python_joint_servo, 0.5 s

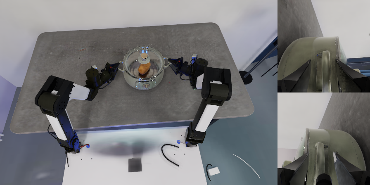R joints -11 107 43 52 -58 71, 434 -235 115, 67 73 -16, -2 -20 -98, 36. L joints -22 107 39 59 18 -79, 421 69 114, 75 -64 -17, 4 -21 98, 36. Camera -148 -31 867, 46 -1 -89, -5 -100 -1
right.servo_j([-0.187, 1.875, 0.753, 0.900, -1.007, 1.233])
right.gripper.move(0.036)
left.servo_j([-0.389, 1.868, 0.688, 1.026, 0.319, -1.374])
left.gripper.move(0.036)

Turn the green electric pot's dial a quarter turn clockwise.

right.servo_j([-0.243, 1.817, 0.698, 0.879, -1.053, 1.190])
right.gripper.move(0.035)
left.servo_j([-0.364, 1.795, 0.606, 1.036, 0.347, -1.364])
